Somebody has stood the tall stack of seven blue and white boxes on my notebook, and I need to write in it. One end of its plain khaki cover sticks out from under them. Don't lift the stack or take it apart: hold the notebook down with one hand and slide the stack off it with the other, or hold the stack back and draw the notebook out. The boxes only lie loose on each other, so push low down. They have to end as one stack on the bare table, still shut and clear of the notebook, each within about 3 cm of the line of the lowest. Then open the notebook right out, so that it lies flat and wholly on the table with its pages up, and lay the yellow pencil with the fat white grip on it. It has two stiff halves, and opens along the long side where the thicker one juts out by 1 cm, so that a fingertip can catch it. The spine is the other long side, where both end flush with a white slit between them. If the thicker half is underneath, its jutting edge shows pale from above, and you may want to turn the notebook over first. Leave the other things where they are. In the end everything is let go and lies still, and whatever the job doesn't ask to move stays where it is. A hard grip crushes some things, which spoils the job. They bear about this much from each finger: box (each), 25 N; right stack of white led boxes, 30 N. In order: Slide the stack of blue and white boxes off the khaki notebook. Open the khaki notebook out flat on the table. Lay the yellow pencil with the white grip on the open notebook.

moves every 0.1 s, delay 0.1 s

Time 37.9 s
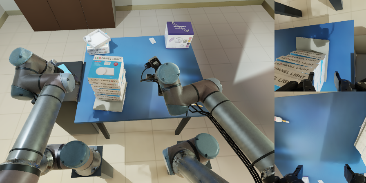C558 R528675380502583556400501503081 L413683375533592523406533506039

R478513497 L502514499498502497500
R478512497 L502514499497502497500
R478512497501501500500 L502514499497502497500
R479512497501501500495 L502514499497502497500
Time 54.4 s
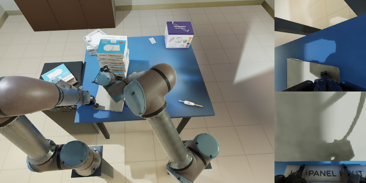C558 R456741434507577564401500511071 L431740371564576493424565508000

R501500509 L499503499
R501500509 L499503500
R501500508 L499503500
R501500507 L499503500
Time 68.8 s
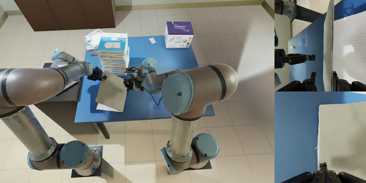C558 R481731398454589505412454509000 L445712406578562491439579507035

R503480493501501506500 L516481497
R503485495501500505500 L513485498
R503485495501500505500 L514486497
R503484495501500505500 L515487497
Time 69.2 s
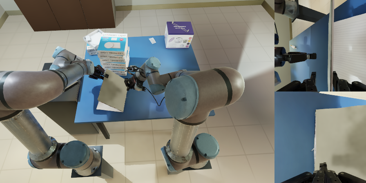C558 R482726396450586506414450509000 L449707406578562491438578507035

R503483494501500506500 L517487497500500502500
R503481493500500506500 L518486497
R503481493500500507500 L519486497
R503480493501500507500 L519486497
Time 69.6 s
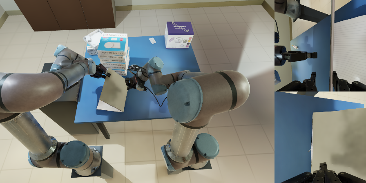C558 R482722395446584506417445509000 L453704405577563491437578507035

R504480493501500507500 L520486497
R503484494501500505500 L516489497
R503484494501501505500 L517490497
R503484494501501505500 L518491497500500502500
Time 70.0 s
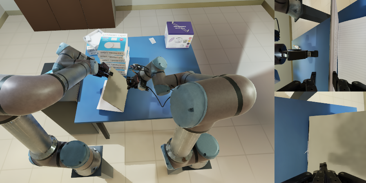C558 R483717393441581506420441509000 L457701405577564491437577507035

R503482494501501505500 L519491496
R503481493501500506500 L521491496
R503480493501500506500 L522491496
R503480492501500507500 L522490496
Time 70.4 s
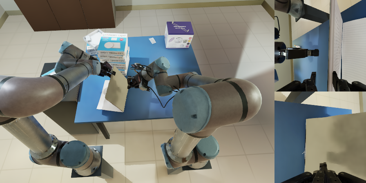C558 R484713391438578507422437508000 L462699404576564491436577507035

R503480493501500507500 L522491496501500502500
R503480493500500507500 L522492496
R504480493500500506500 L523493496
R504480493501500506500 L523494496
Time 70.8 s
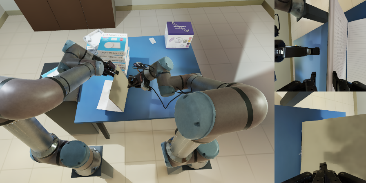C558 R484708389433574508427432508000 L468696403575565491435576507035

R504480492501500506500 L524495496
R503480492501501506500 L524496496500500502500
R503481493501501506500 L523496497
R503482493501501506500 L521497497
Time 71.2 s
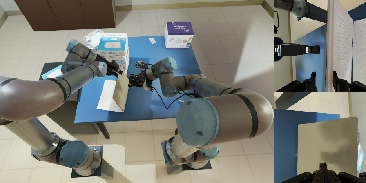C558 R485703388430571508430429508000 L473695403575566491435575507035

R503485495501500505500 L518497497
R503490496500500504500 L516498497
R503494498 L515499497
R504497499 L514500497
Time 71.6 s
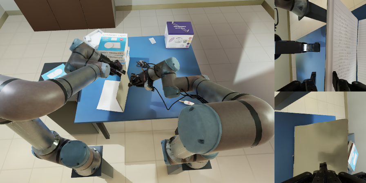C558 R486700386427568509433426507000 L477694402574567491434575507035

R504499499 L513500498
R504500500 L512501498
R503500500 L511501498
R503501500 L510501498
